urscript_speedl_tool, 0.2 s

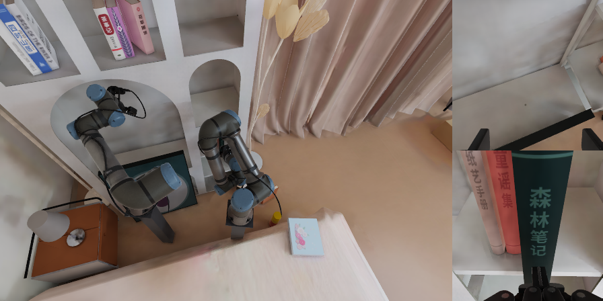R -21 1343 943, -26 57 78, 95 0 32, 0. L -560 926 903, 3 89 46, 100 0 -7, 88. Camera 2142, 0 82 57, 100 0 0

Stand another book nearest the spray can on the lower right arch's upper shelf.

speedl(in_tool([-0.002, -0.001, 0.001, 0.00, 0.00, 0.00]), a=5) # right
rq_move(254) # right
speedl(in_tool([0.000, 0.000, 0.000, 0.00, 0.00, 0.00]), a=5) # left
rq_move(0) # left
